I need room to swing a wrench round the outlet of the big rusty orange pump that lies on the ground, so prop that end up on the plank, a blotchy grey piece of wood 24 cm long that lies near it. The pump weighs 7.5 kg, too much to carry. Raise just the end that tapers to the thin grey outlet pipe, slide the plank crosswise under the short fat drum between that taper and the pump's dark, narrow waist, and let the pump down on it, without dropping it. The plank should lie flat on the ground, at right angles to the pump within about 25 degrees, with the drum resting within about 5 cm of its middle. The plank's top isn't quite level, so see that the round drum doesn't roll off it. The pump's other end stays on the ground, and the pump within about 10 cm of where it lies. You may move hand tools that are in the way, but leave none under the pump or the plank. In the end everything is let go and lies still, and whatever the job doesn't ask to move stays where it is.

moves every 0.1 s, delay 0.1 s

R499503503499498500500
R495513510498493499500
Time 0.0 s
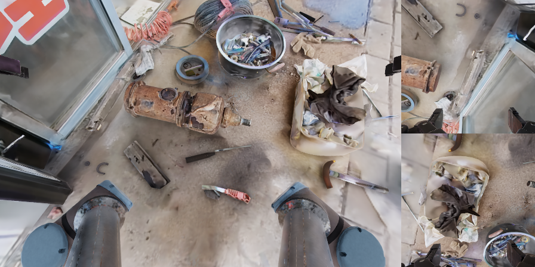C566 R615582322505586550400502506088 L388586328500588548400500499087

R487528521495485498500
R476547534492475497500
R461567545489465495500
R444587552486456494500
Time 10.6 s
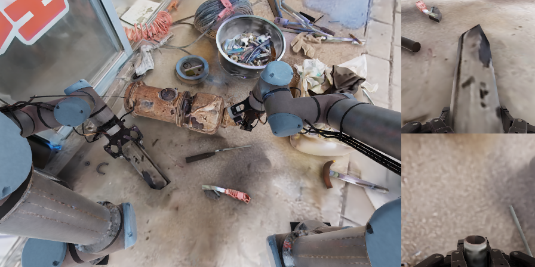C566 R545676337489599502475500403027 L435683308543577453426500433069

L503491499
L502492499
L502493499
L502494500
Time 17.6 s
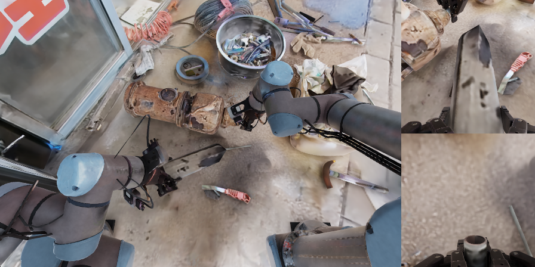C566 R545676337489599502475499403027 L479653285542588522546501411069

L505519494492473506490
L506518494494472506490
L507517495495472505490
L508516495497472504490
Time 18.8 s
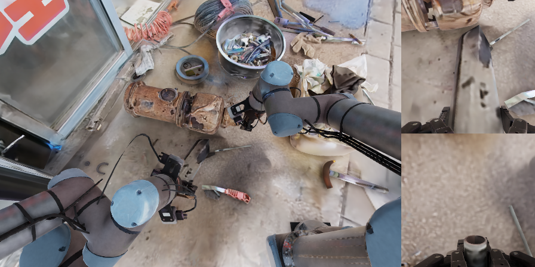C566 R545676337489599502475499403027 L484664281518593533589499454069

L504501499501494499490
L503500500501497500490
hold
hold
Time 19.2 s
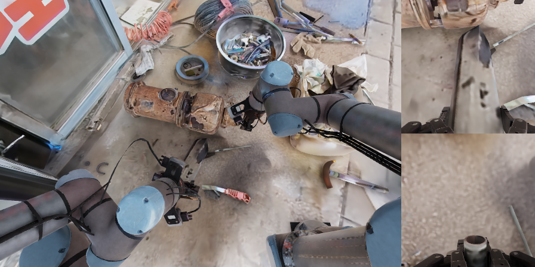C566 R545676337489599502475499403027 L485664280516592535592499460069

hold
hold
hold
hold
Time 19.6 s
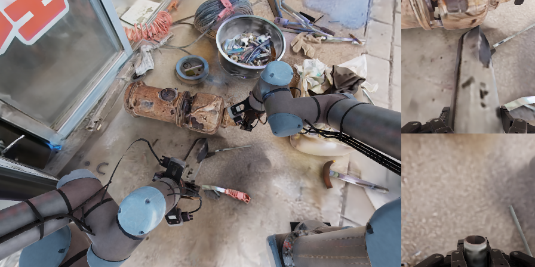C566 R545676337489599502475499403027 L485664280516592536592500460069

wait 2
R499491502500500498490
R496476504499500496490
R494468504499500495490
R494470505500500496490
R495477505
R496486504
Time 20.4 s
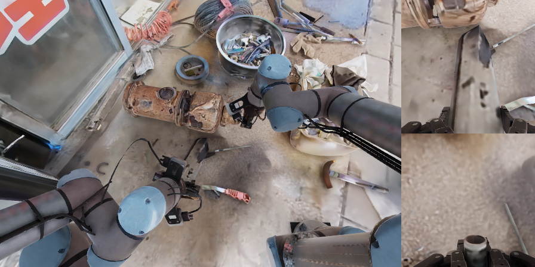C566 R544671337492600501475499403027 L485664280516592536592500460069

R497491503
R498494503
R498496503
R498496503
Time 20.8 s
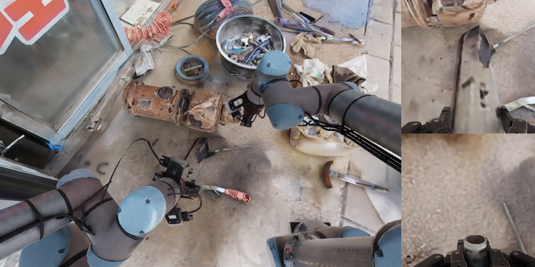C566 R544669337493600500474499403027 L485664280516592536592500460069

R498497503
R498497503
R496486505500499498490
R491465509499499495490
R489454510499499493490
R489459509499499494490
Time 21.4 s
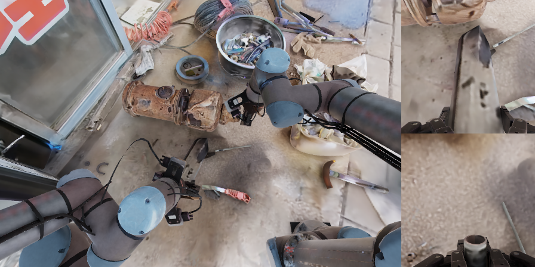C566 R543666338495600500475498403027 L485664280516592536592500460069

R491469506500499496490
R494481504
R496489503
R497493503
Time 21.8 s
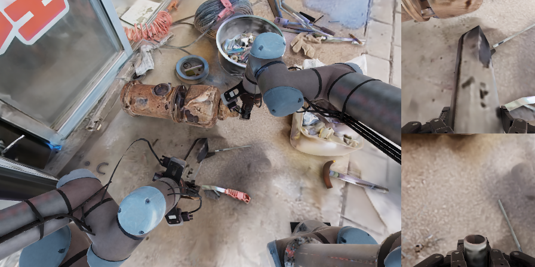C566 R542658339499600498475498403027 L485664280516592536592500460069

R497495503
R498496503
R498497503
R498497503
R498497503
R494487505501500498490
R488466509500499494490
R484456510499499492490
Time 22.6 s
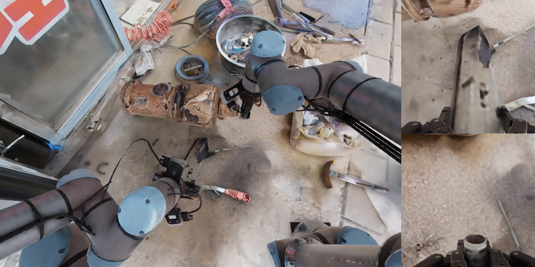C566 R541657339500600498476498403027 L485664280516592536592500460069

R485461509499499493490
R489472506500499495490
R492483504
R495491503
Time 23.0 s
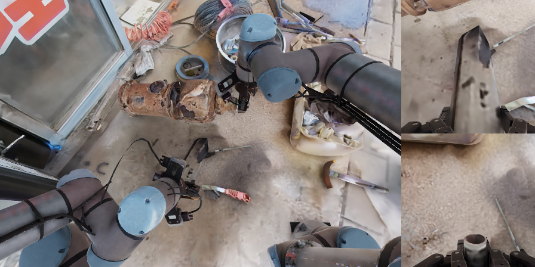C566 R539648341506600497476499403027 L485664280516592536592500460069

R496495503
R497497502
R497498502
R498498502
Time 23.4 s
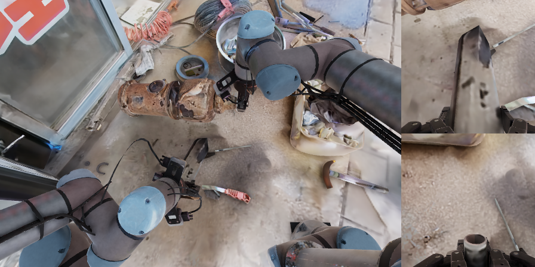C566 R538647341507600497476499403027 L485664280516592536592500460069

R498498502
R498498502 L502502506
R498498502 L504504511501499499490
R498498502 L506506516
R498498502 L507507519
R498498502 L508507521502499499490
R498498502 L509508522
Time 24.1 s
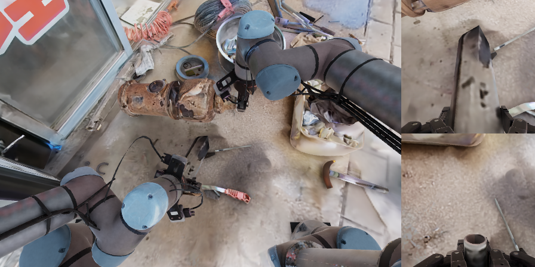C566 R538647341507600497476499403027 L486665284516592536592499461069

R498498502 L509508522
R498498502 L509508523502500499490
R498498502 L509508523
R498498502 L509507523502500499490
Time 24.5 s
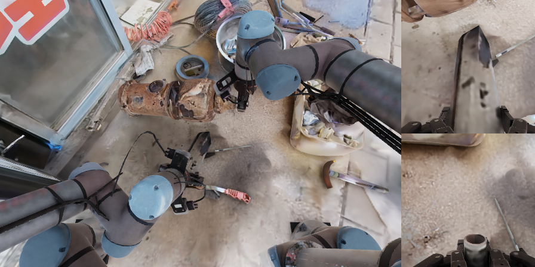C566 R538647341507600497476499403027 L488667288516591538592499461069

R498498502 L509507523
R498498502 L508507522502499499490
R498498502 L508508522
R498498502 L508508522502499499490
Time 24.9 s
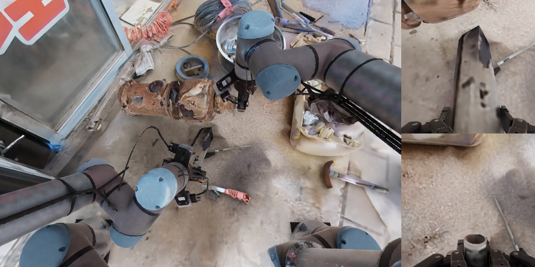C566 R538647341507600497476499403027 L491669294517590539592499461069

R498498502 L509508523
R498498502 L509508523502499499490
R498498502 L509508523
R498498502 L509508523503499499490
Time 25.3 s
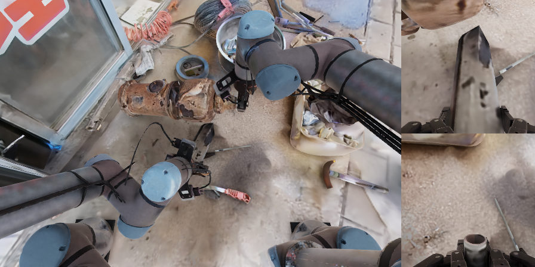C566 R538647341507600497476499403027 L493671299517590541592499462069

R498498502 L509508523
R498498502 L508508523
R498498502 L508508523502499499490
R498498502 L508508523502499499490
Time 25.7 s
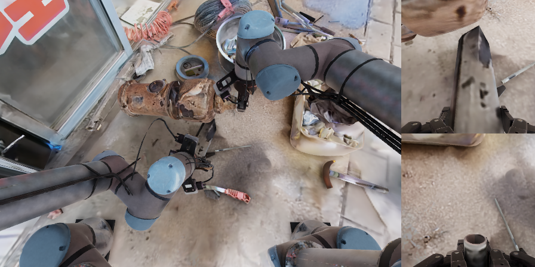C566 R538647341507600497476499403027 L495673304518589542593499462069

R498498502 L508508523503499499490
R498498502 L508508522
R498498502 L508508523
R498498502 L508508523503499499490
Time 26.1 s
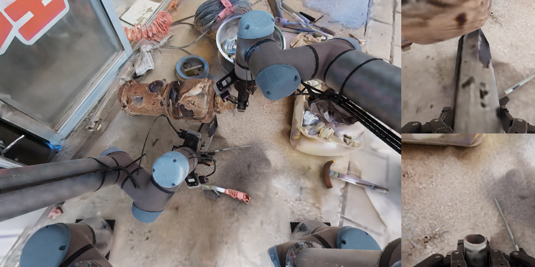C566 R538647341507600497476499403027 L497675310518588544593499463069

R498498502 L508508523503499499490
R498498502 L508508523503499499490
R498498502 L508507523503499499490
R498498502 L508507523503498499490
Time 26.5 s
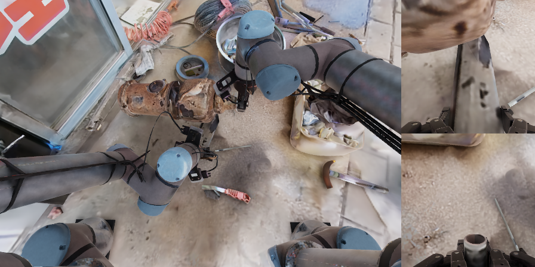C566 R538647341507600497476499403027 L499677315519587546593499464069

R498498502 L507507523503498499490
R498498502 L507507524504498499490
R498498502 L507507524504497499490
R498498502 L506508524505496499490
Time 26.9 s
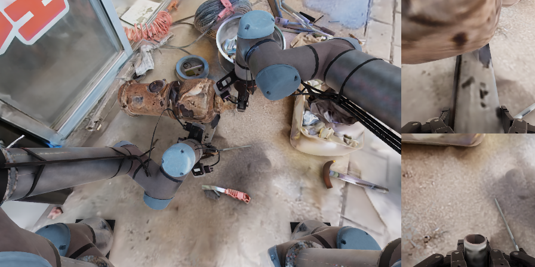C566 R538647341507600497476499403027 L501679320519585549594500465069

R498498502 L506509523506495498490
R498498502 L505511523507494498490
R498498502 L504513521508493498490
R498498502 L503515519508493498490
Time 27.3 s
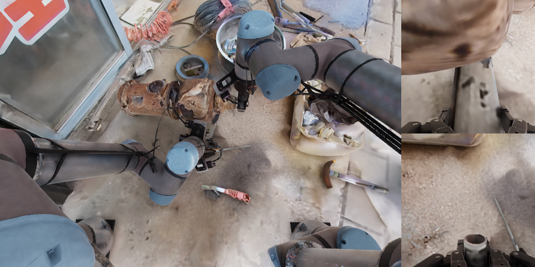C566 R538647341507600497476499403027 L503681326518583554595500468069

R498498502 L502515515508493498490
R498498502 L502514511506494498490
R498498502 L502513509505495498490
R498498502 L502512507505496499490
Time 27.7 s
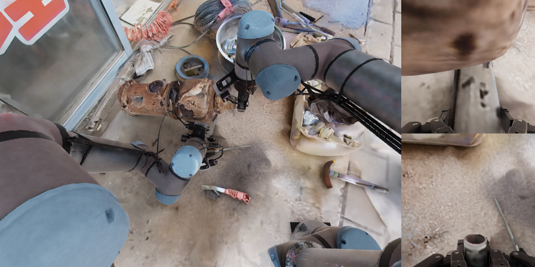C566 R538647341507600497476499403027 L503684330516579559596500473069

R498498502 L501509505503497499490
R498498502 L501506503502498500490
R498498502 L500503502501499500518
R498498502 L500502501501499500518
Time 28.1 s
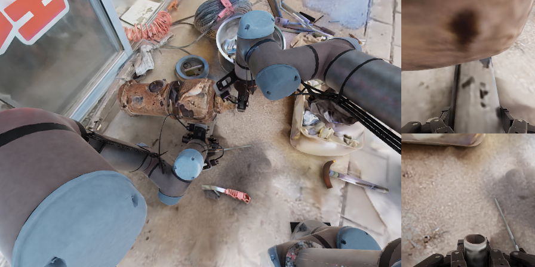C566 R538647341507600497476499403027 L503686331515577562597500477069

R498498502 L500501500501500500518
R498498502 L500501500500500500518
R498498502 L500501500500500500515
R498498502
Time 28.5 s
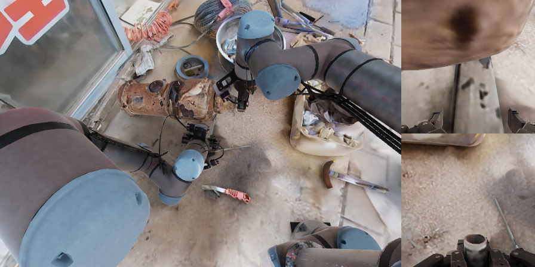C566 R538647341507600497476499403027 L504687332515576563597500477087

R498498502
R498498502
R498498502
R498498502
R498498502
R498498502
R498498502 L499496498
R498498502 L499493495
R498498502 L498488491
R498498502 L497485488
R498498502 L497479483
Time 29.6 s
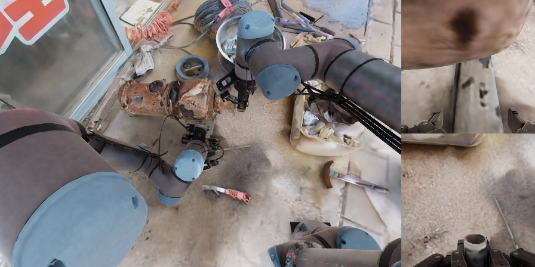C566 R538647341507600497476499403027 L503686331515577563597500477087

R498498502 L496475480
R498498502 L495471477
R498498502 L494469475
R498498502 L494468474
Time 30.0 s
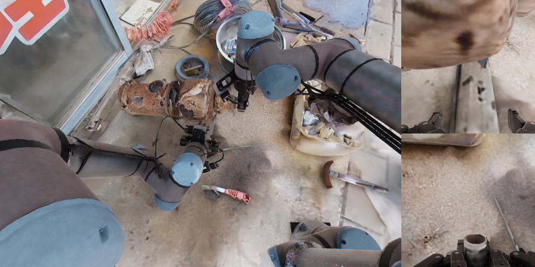C566 R538647341507600497476499403027 L503681327515577563597500477087

R498498502 L494468473
R498498502 L495476479
R498498502 L497483485
R498498502 L498490491
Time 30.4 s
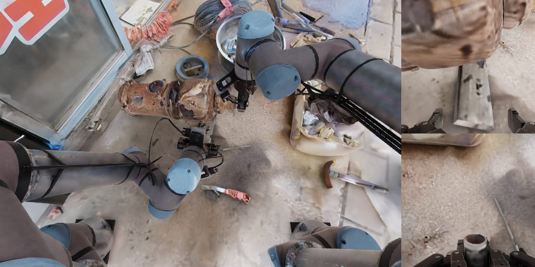C566 R538647341507600497476499403027 L501674321515577563597500477087

R498498502 L499495496
R498498502 L499497498
R498498502 L499499499
R498498502
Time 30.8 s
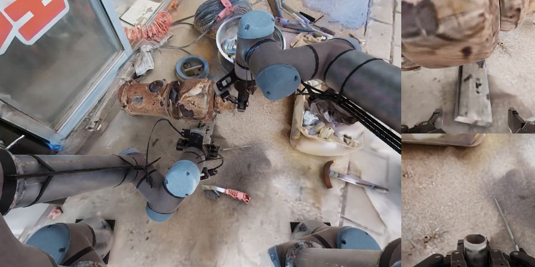C566 R538647341507600497476499403027 L501672319515577563597500477087

R498498502
R498498502
R498498502
R498498502
R501508502501500502490
R508527500502500506490
R511536499502500507490
R509532499502500507490
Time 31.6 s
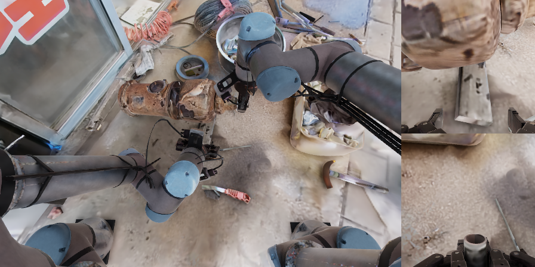C566 R539649341506600498476499403027 L500671319515576563597500477087

R506521500502500505490
R503511501501500503490
R501504502
R500501502
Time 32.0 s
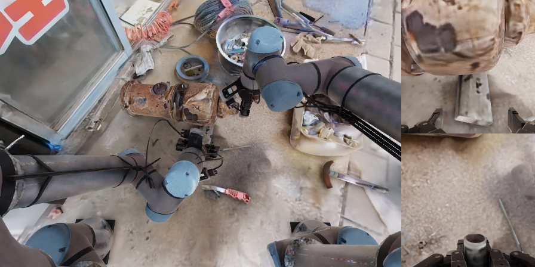C566 R541656341501600498476499403027 L500672319515576563597500477087

R499499502
R499499502
R499499502
R499499502
R501504501
R503514500502500502490
R504518499502500503490
R504516499502500503490
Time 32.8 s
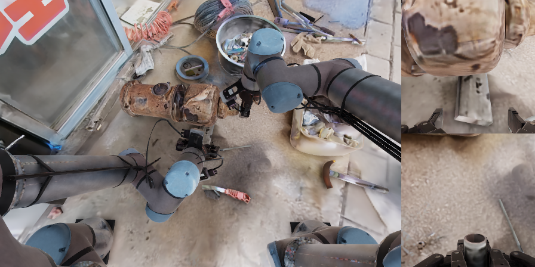C566 R541657340500600498476499403027 L500672319515576563597500477087

R503511500
R501506501
R500502501
hold
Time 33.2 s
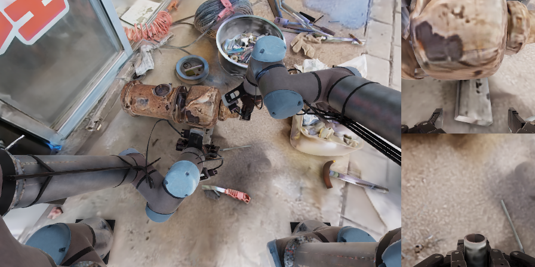C566 R542661340498600499476499403027 L500672319515577563597500477087

R500499502
R500499502
R500499502
R500499502
R500499502
R500501502
R500501502
R500501502
R500501502
R500500503
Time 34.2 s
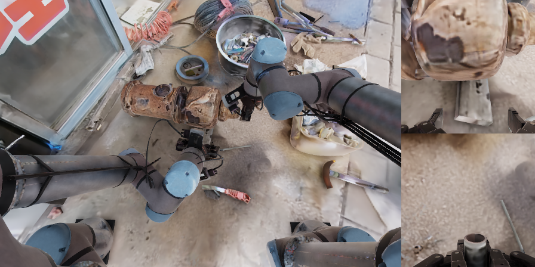C566 R542661339498600500476499403027 L500672319515577563597500477087

R500500503
R500500503
R500500502
R500500502
R500499502
R500499502
R500500502
R500501502
R501502502
R501502502
R501502502
R500502502
R500502502
R500501502
R500501502
R500501502
R500501502
R500501502
R500501502500500501528
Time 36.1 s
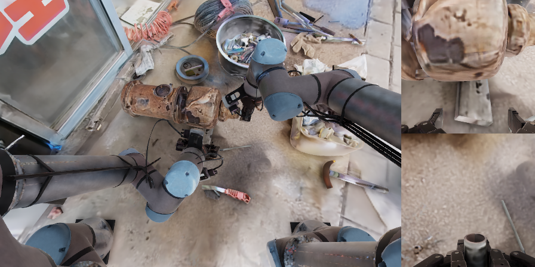C566 R542662339498600500476499403027 L500672319515576563597500477087

R500501502500500501528
R500501502500500501528
R500501502500500500528
R500502501500500500525
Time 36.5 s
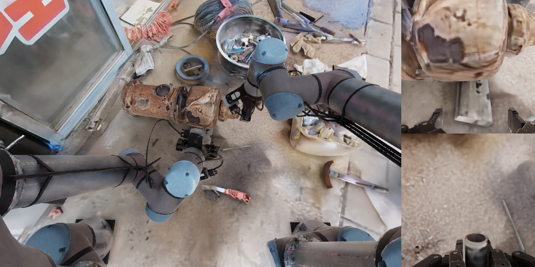C566 R542662340497600500476499403038 L500672319515576563597500477087

R500502500500500500509
hold
hold
hold
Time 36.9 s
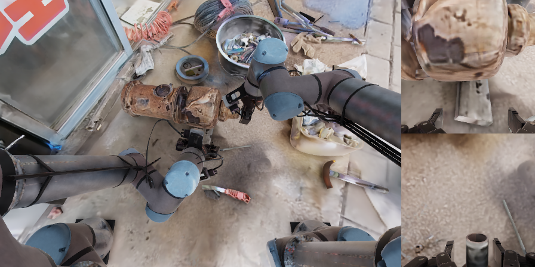C566 R542662340497600500476500403055 L500672319515576563597500477087

hold
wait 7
R500486502
R501455503
R502424502
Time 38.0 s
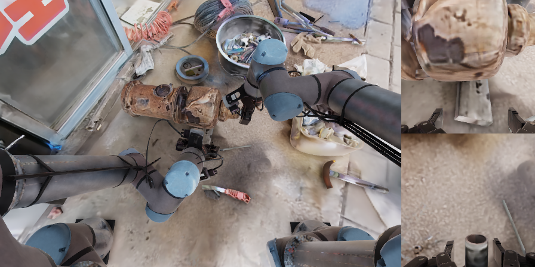C566 R542662340497600500476499403055 L500672319515576563597500477087

R503415500
R503431499
R502453498
R501473499
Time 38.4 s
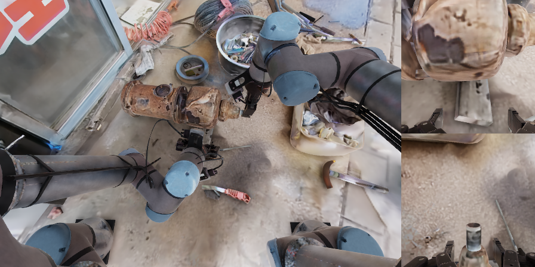C566 R543646340497600500476499403055 L500672319515576563597500477087

R500486499
R500494500
hold
R500503501
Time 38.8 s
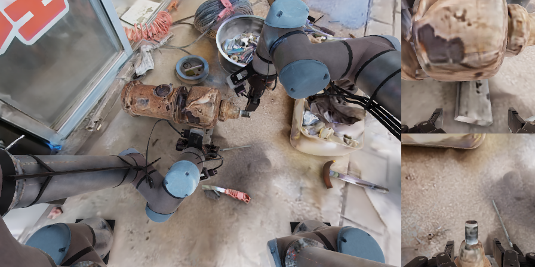C566 R543639340497600500476499403055 L500672319515576563597500477087

R500505501
R500505501
R500505500
R500505500
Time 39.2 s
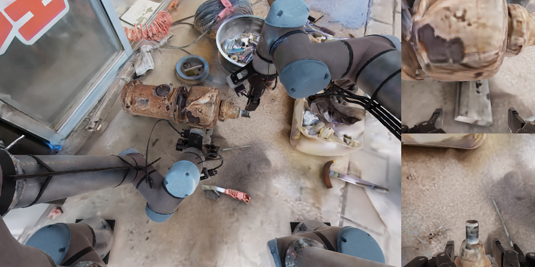C566 R543639340497600501476500403055 L500672319515576563597500477087

R500503500
hold
hold
hold
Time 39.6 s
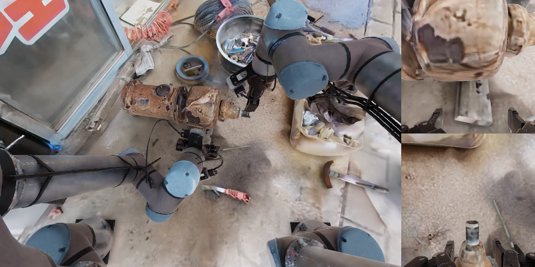C566 R543640340497600500476499403055 L500672319515576563597500477087

hold
hold
hold
hold
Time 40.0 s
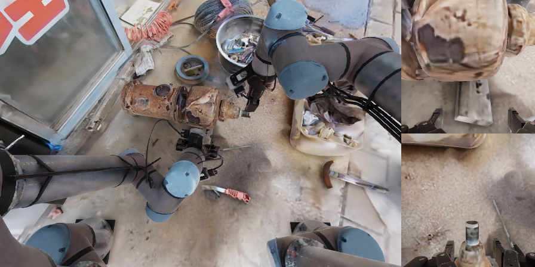C566 R543640340497600500476499403055 L500672319515576563597500477087

hold
hold
hold
hold
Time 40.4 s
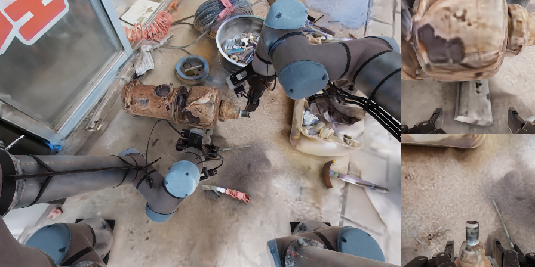C566 R543640340497600500476499403055 L500672319515576563597500477087

hold
hold
hold
hold
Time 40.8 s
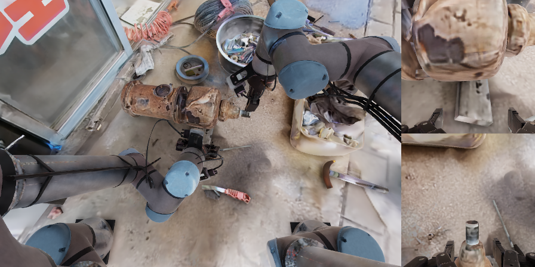C566 R543640340497600500476499403055 L500672319515576563597500477087

done
